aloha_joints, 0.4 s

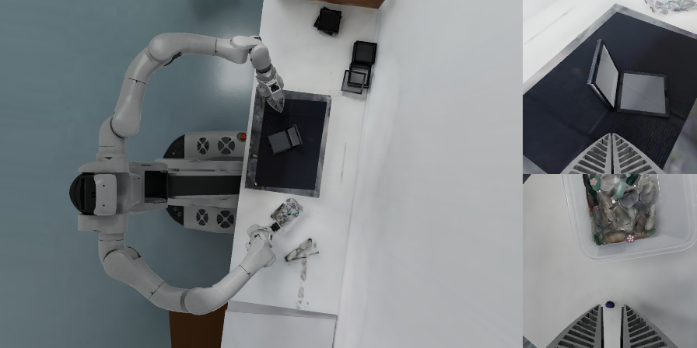R joints 12 -38 -111 -83 118 -73 -20, 498 -191 47, 0 0 -100, 60 -80 0, 18. L joints 18 77 78 -81 -42 16 -61, 576 336 108, 29 -54 -79, -88 -47 0, 0. Camera 495 112 2003, 0 -3 -100, 100 1 0
[0.307, 1.343, 1.363, -1.407, -0.732, 0.283, -1.057, 0.00, 0.202, -0.668, -1.932, -1.448, 2.060, -1.266, -0.349, 0.15]

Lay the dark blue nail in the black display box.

[0.363, 1.339, 1.286, -1.401, -0.712, 0.287, -1.074, 0.00, 0.255, -0.649, -2.019, -1.453, 2.069, -1.222, -0.302, 0.17]
